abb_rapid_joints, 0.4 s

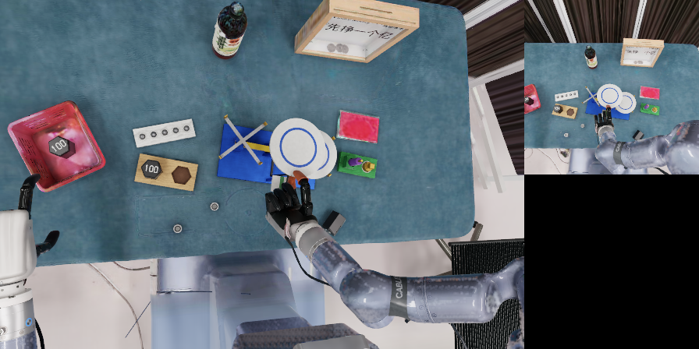R joints 116 -76 14 -108 67 46 -234, 390 -4 198, 97 -23 -6, -5 6 -100, 6, tips -10 102 112, -26 115 136, -29 76 89, -43 78 74, -58 79 61. L joints -3 -62 -4 -92 81 85 1, 330 454 198, 48 -39 -79, 87 10 48, 104, tips 11 65 141, 23 160 143, 23 80 76, 40 82 68, 57 81 60. Camera 350 246 894, 5 -25 -97, -3 -97 25
T_ROB_R: MoveAbsJ [116.1,-75.7,14.3,-108.0,66.8,46.4,-234.4], vmax, fine, tool0;
T_ROB_R: g_MoveTo 5.5;
T_ROB_R: Set_thumb [-10.2,102.4,112.1];
T_ROB_R: Set_index [-26.1,114.9,135.8];
T_ROB_R: Set_middle [-29.3,75.8,89.5];
T_ROB_R: Set_ring [-42.8,77.5,73.5];
T_ROB_R: Set_little [-57.8,78.7,61.2];
T_ROB_L: MoveAbsJ [-2.5,-61.9,-3.5,-92.1,80.7,84.6,0.8], vmax, fine, tool0;
T_ROB_L: g_MoveTo 104.0;
T_ROB_L: Set_thumb [11.1,64.7,141.2];
T_ROB_L: Set_index [23.5,159.8,142.7];
T_ROB_L: Set_middle [23.4,80.4,76.4];
T_ROB_L: Set_ring [39.9,81.6,68.3];
T_ROB_L: Set_little [56.7,80.7,60.1];

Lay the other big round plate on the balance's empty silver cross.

T_ROB_R: MoveAbsJ [123.6,-84.6,16.8,-91.4,80.1,48.9,-243.3], vmax, fine, tool0;
T_ROB_R: g_MoveTo 0.0;
T_ROB_R: Set_thumb [-10.3,102.3,112.4];
T_ROB_R: Set_index [-26.1,115.0,135.8];
